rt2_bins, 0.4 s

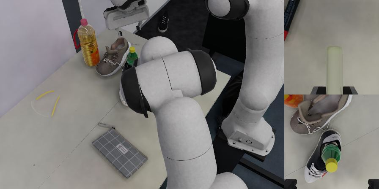R 607 -296 289, -18 11 -98, -50 -87 0, 78. L 353 -185 82, -1 0 -100, -75 -67 1, 14. Camera 26 467 1043, 34 -51 -79, -83 -55 -1

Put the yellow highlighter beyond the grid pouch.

0 128 128 128 128 128 128 0 178 207 128 129 128 164 229
